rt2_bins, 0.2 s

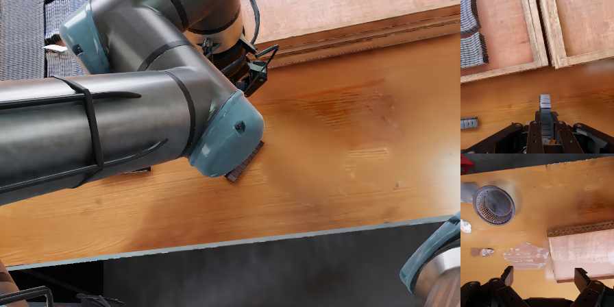R 374 -361 412, 48 1 -88, -2 100 0, 88. L 379 85 56, 0 0 -100, 0 -100 0, 17. Camera 7 5 713, 39 10 -91, 4 -100 -9

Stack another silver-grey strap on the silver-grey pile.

0 128 128 128 128 128 128 0 128 136 128 128 128 112 236
